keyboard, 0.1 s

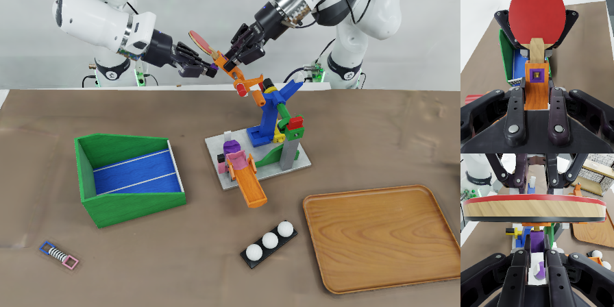R -35 601 672, 86 51 7, 21 -22 -95, 16. L 8 588 686, -71 64 -30, -21 22 95, 31. Camera 896, 2 82 58, 100 -2 0

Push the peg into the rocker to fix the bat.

R> r1 s2 i1 j1 x16 L> x31
